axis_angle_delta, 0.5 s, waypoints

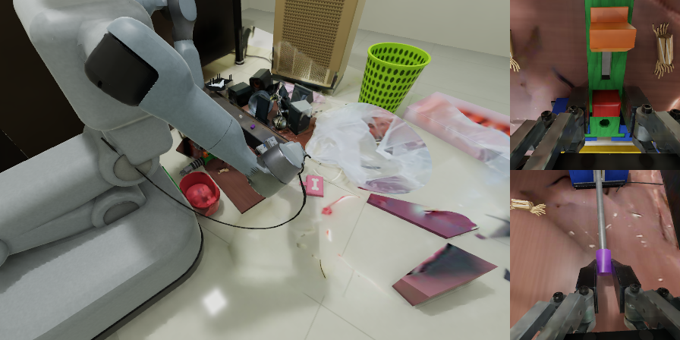R 415 -33 38, -4 67 -74, 100 7 1, 15. L 318 169 33, 17 1 -99, -6 100 0, 26. Camera -97 -660 893, 43 53 -74, 77 -63 0

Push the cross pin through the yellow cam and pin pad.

right position: 0.1 1.6 0.2; rotation: 0.29 -0.95 -0.07 0.1; gripper: 0.0
left position: 0.0 0.0 0.0; rotation: 0.25 -0.60 -0.76 0.1; gripper: 0.0
